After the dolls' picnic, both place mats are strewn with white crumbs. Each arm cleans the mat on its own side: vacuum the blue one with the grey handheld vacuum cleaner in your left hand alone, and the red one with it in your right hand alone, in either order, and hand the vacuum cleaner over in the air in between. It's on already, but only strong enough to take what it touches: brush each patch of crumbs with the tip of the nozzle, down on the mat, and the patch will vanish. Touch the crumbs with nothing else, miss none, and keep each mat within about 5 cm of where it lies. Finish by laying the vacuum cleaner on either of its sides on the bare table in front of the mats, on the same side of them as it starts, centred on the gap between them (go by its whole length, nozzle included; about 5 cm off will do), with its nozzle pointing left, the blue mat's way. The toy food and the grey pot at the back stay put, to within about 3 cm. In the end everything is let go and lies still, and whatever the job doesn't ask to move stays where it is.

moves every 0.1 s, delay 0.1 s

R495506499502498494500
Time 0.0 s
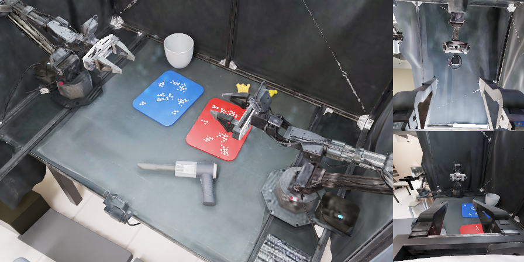C553 R516697422414498551551503586062 L445698462588501452548506588063

R490511497504497488500
R480524493508492475500
R471531488512488465500
R469537482515482459500
R471539478517478457500
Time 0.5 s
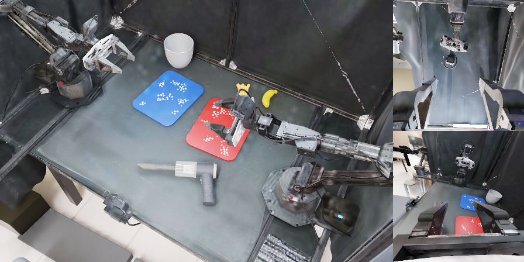C553 R509709419413524543538478590062 L445698462588501452548506588063

R477539475517474458500
R481536474515473460500
R488534472513472462500
R492532471514469462500
R497529471513466463500
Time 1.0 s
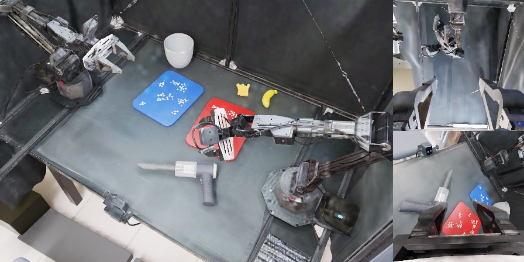C553 R502730408432570522474449582062 L445698462588501452548506588063

R501527471513465464500
R505522472511464466500
R507519472510462467500
R510514474508462468500
R512512475506462468500
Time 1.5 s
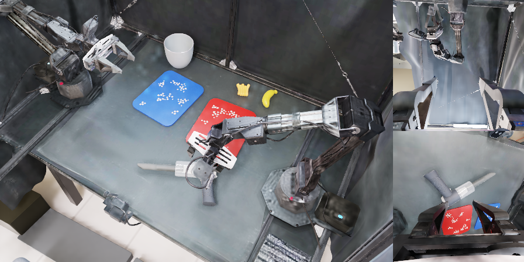C553 R506745396474596509413472540062 L445698462588501452548506588063

R510513482504469474500
R508516486503476480500
R503520493502486490500
R500522497501492496500
R499519500500496499500
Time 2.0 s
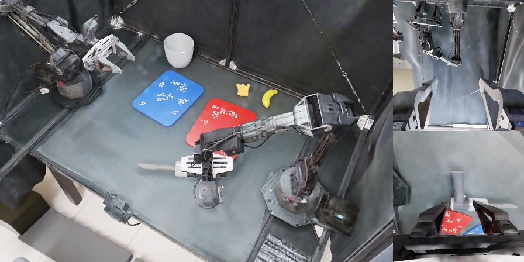C553 R511753390503600509400503503062 L445698462588501452548506588063

R501514500
R502506501
R502501500
R502499500
R502498501
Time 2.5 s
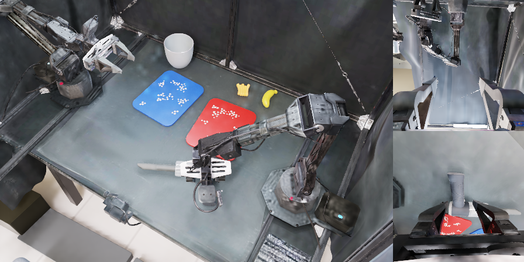C553 R510759390504600509400504500062 L445698462588501452548506588063

R502498500
R503498500
R502498500
R502498501
R502497500
R502498500
R502498500
R502498500
R502498500
R502497500
R502501501
R503505501
R503512502
R504518504
R504521504
R504522504
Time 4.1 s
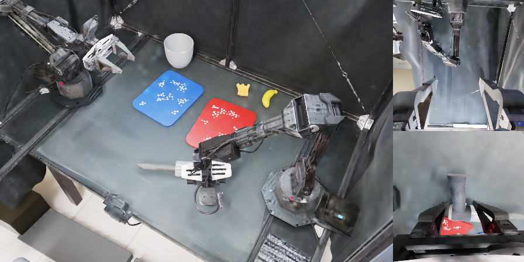C553 R511765390504600509400504500062 L445698462588501452548506588063

R503517504
R504512503
R503505502
R503501501
R502498501501499501460
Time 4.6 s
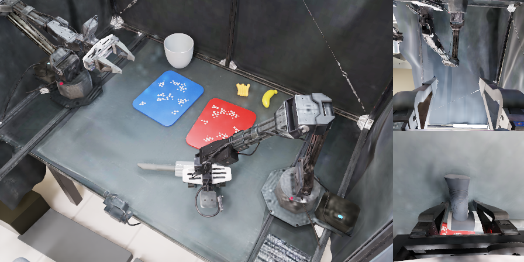C553 R511772391504600509400504500062 L445698462588501452548506588063

R502498500501499500460
R501497501500500501460
R501497500500500500462
R500497500500500501462
R500497500500500501462
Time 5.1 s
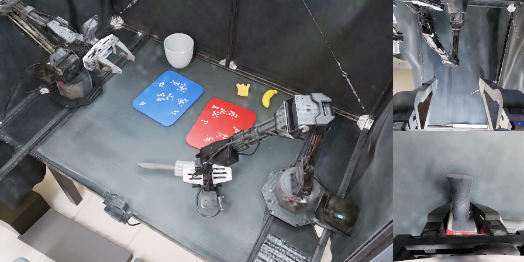C553 R512772392504600509400504500038 L445698462588501452548506588063

R500497500
R501497500
R501490500
R501484500
R499468500
R495454501
R487446504500506507490
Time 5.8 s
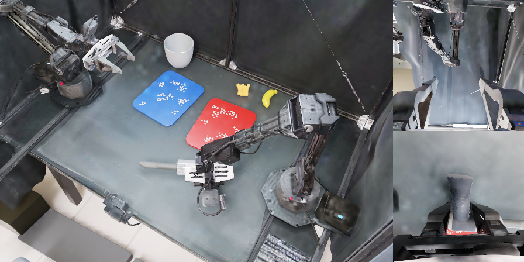C553 R513768392507599509400507500038 L445698462588501452548506588063

R483444507500512511490
R474454515499523518490
R468463521499532523490
R461472530497541528490
R456474535495545533490
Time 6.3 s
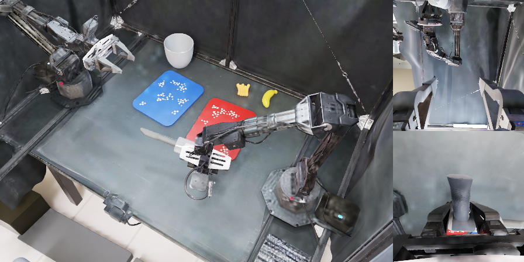C553 R506753397491599508406489532038 L445698462588501452548506588063

R456473541493547535490
R460471543492547536490
R466467546490546536490
R469464548489544537490
R475459551488542539490
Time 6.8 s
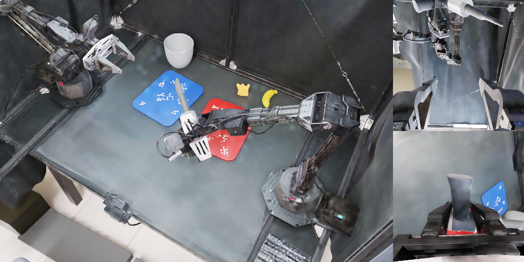C553 R488746415455587517466465587038 L445698462588501452548506588063

R478454552487541540490
R485448554486540542490
R490444555485538544490
R498440556486535546490
R504436557486533548490
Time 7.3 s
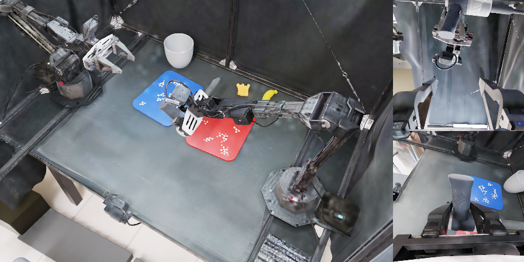C553 R481731439429559539543492590038 L445698462588501452548506588063

R513432556486531550490
R519428554487527551490
R523433545491521547490
R526440539494517543490
R522456526498511533490
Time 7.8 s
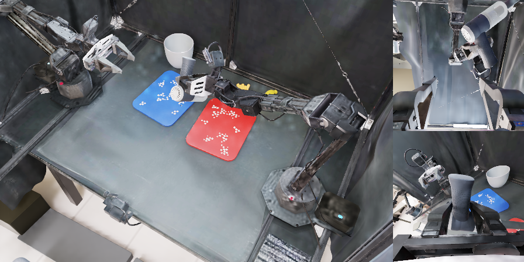C553 R489709464425520564562554557038 L445698462588501452548506588063

R517472516500507525490
R509489506502503514490
R503501502502501507490
R501501499503500504490
R500499498503500503490
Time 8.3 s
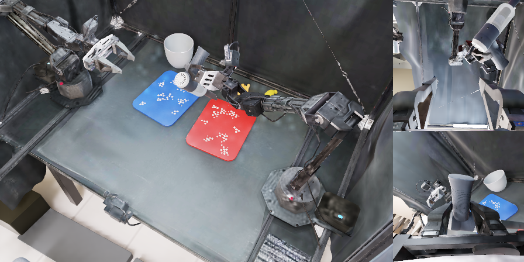C553 R495706470429503570552570549038 L445698462588501452548506588063

R499493498503500502490
R499491498503500502490
R498489498503499502490
R497488497503499501490
R498488497503499501490
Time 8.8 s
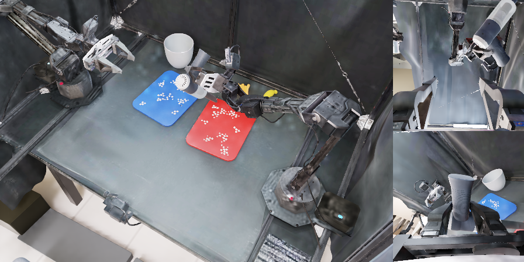C553 R496708470430503571551571548038 L445698462588501452548506588063

R498488498503499502490
R498487498503499502490
R498487498504499502490
R498487498503499502490
R498487498503499502490
R498488498503499502490
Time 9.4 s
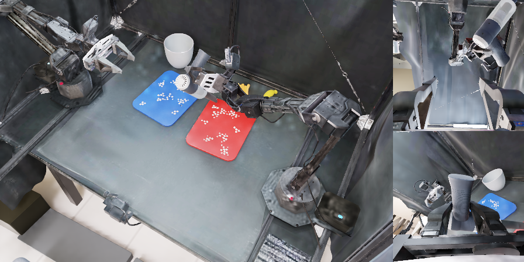C553 R496708470430503571552571548038 L445698462588501452548506588063

R498488498503499502490
R498488498503499502490
R498487498503499502490
R499488498503499502490
R494491500505499501490
R490495502507498501490
R493500498507498501490
R495500492506498502490
R498502486505497502490
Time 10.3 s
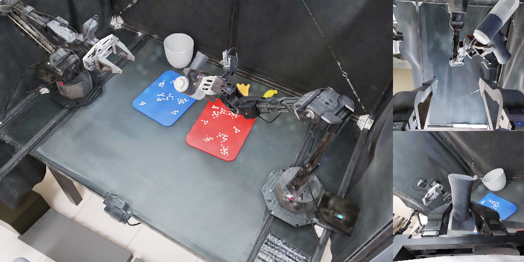C553 R495712471429502571552569550038 L445698462588501452548506588063

R498504483504497501490
R499497480504496501490
R500496477502496501490
R501494469501495502490
R502495463500494502490
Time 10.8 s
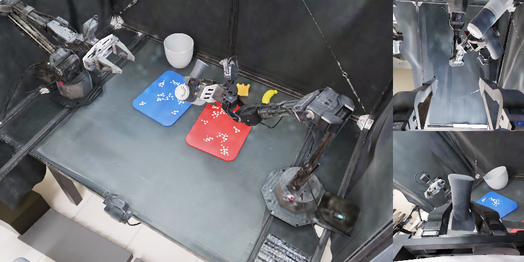C553 R495714464426499568550566555038 L445698462588501452548506588063

R503495460500493503490
R502495460500492503490
R507494480500497503490
R512492501500502502490
R516493515500506502490
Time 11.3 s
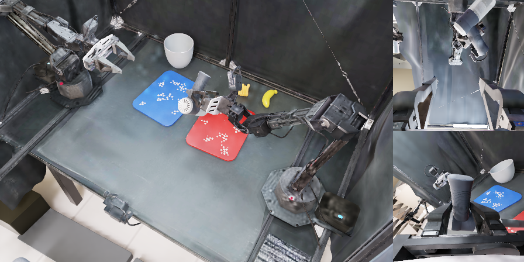C553 R497715451422499562546567559038 L445698462588501452548506588063

R519492522500508502490
R524494513501507502490
R528494502501505502490
R531495494501504501490
R532495492501505501490
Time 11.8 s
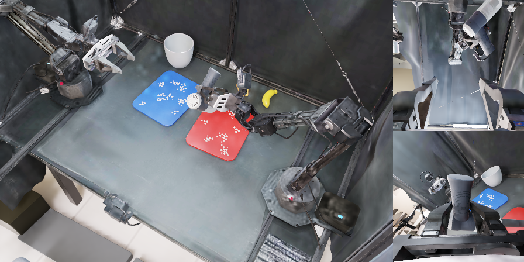C553 R505714456427499568550567555038 L445698462588501452548506588063

R523495481501501501490
R514494471501497501490
R509494458501493501490
R507494451501490502490
R506494452501489502490
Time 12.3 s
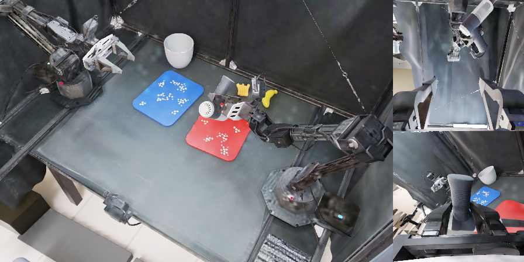C553 R515714445426500568550567554038 L445698462588501452548506588063

R506494456502490502490
R505494465501491501490
R504493472501493501490
R503482481501495501490
R501470484502495501490
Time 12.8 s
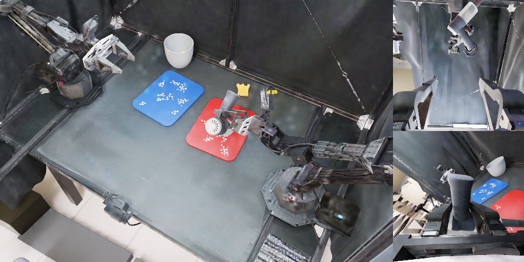C553 R518714429419500559543569559038 L445698462588501452548506588063

R487468499502497501490
R472467513503498502490
R457475524503499502490
R450480531503499503490
R445483534504499503490
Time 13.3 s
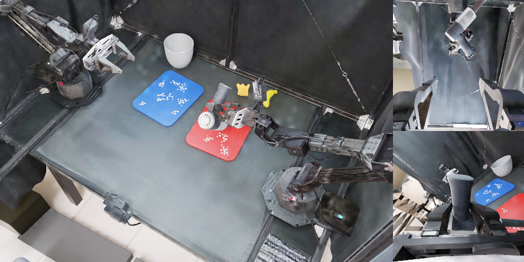C553 R510708433418502557542568559038 L445698462588501452548506588063

R444484535504499504490
R451478532504500504490
R457472527504499504490
R472481516503499504490
R486493507503499503490
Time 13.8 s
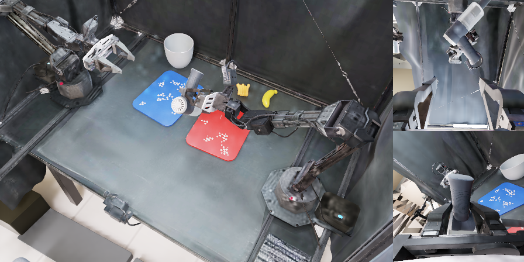C553 R490707446417502556542568560038 L445698462588501452548506588063

R494493502503499503490
R496488500503499504490
R498486500503500503490
R498485501503500503490
R498486500503500503490
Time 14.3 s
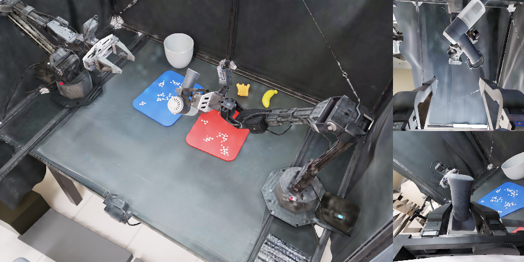C553 R488708447417502556542568560038 L445698462588501452548506588063

R498486499503499503490
R497485499503499503490
R498486499503499503490
R498486500503500503490
R497486499503499503490
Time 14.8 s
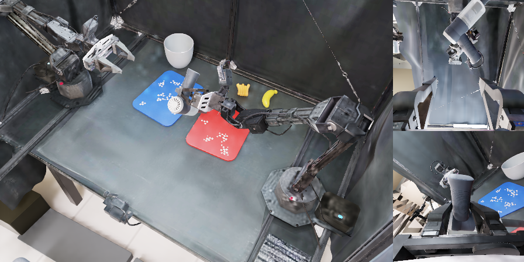C553 R488708447417502556542568560038 L445698462588501452548506588063

R498486499503499503490
R498485499504499503490
R498485499503500503490
R498486499503500503490
R498486499503499503490
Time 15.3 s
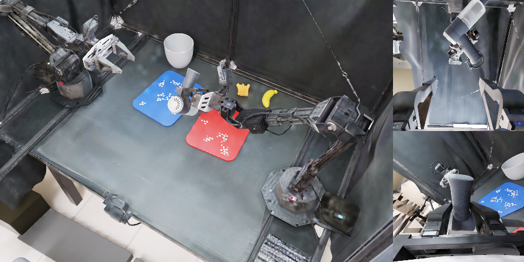C553 R488708447417501556542568560038 L445698462588501452548506588063

R497487499503499502490
R498487500503499502490
R498487499503500503490
R498486499503499503490
R498487500503500503490
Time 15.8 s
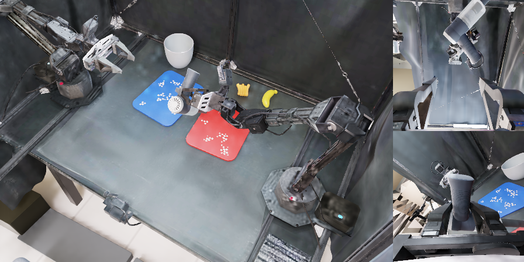C553 R488708447417501556542568560038 L445698462588501452548506588063

R497486499503499503490
R497487499503499503490
R498486499503499503490
R498486499503499502490
R498487499503500502490
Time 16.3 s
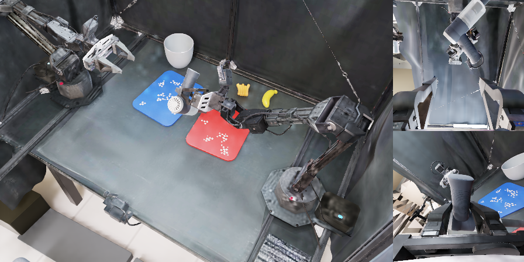C553 R488708447417501556542568560038 L445698462588501452548506588063

R498485499503499503490
R498485500503500503490
R497485499503499503490
R494488501502499503490
R492493503500499502490
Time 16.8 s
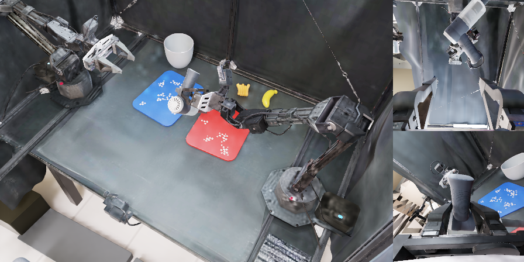C553 R488709447417502556542568560038 L445698462588501452548506588063

R493495499
R496497494502498503490
R498499488503497503490
R500503483503496503490
R502499479503496503490
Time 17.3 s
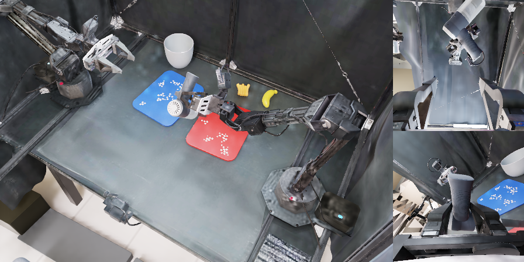C553 R488713446417503556542569559038 L445698462588501452548506588063

R503494477502495503490
R504494471501494502490
R505496468500494502490
R507491462500492502490
R509487458500491502490
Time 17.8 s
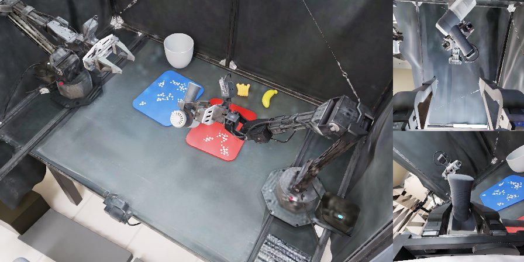C553 R490714436413502550538568563038 L445698462588501452548506588063

R510491456500490502490
R510495456501490503490
R510495461502491503490
R509496464501491503490
R514494482500496502490
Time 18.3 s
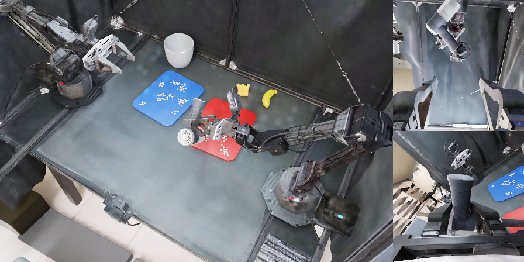C553 R495714419408502538529568567038 L445698462588501452548506588063

R518494498500501502490
R524495509501506502490
R528495515501508502490
R526495516501508501490
R524495516501508501490
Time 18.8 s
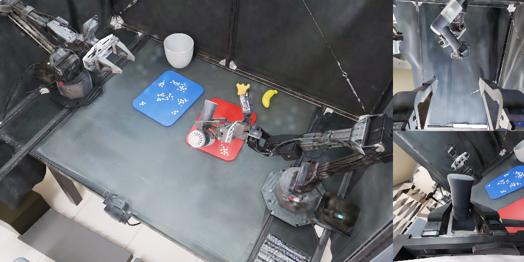C553 R504714419409501542531569566038 L445698462588501452548506588063

R516495496501501501490
R510495479501495502490
R507495464501490501490
R507495457501487501490
R507496458501486501490
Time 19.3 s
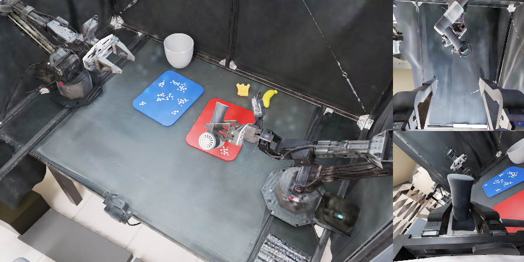C553 R511714414409501540530569566038 L445698462588501452548506588063

R507497463501487501490
R506495471501490501490
R505493475501491501490
R503481481501493501490
R501471486501494500490
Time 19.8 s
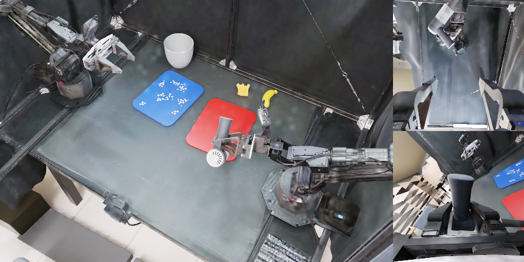C553 R514713402404501526519570569038 L445698462588501452548506588063

R495455496501498502490
R491442504502501504490
R487462511502503504490
R484484516503505503490
R487494512502503502490
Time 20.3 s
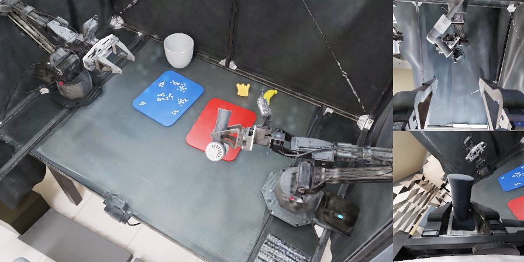C553 R512703401403502524519570569038 L445698462588501452548506588063

R492489506502502503490
R496486502502500503490
R497486501502500503490
R497486501502500503490
R497486501502500503490
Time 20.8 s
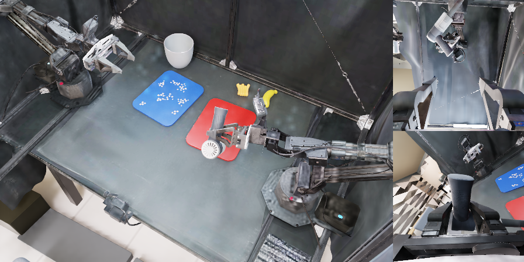C553 R510704403404503527521569569038 L445698462588501452548506588063

R497485501502500504490
R497487501502500503490
R497486501502500503490
R498487500502500503490
R498487500501500503490
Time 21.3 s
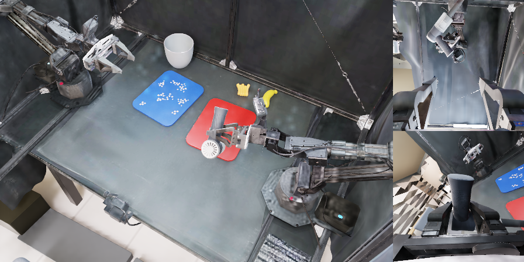C553 R510704403404502527521569569038 L445698462588501452548506588063

R497487500502500503490
R497487500502500503490
R497487500502499503490
R497487499502499503490
R497487499503499502490
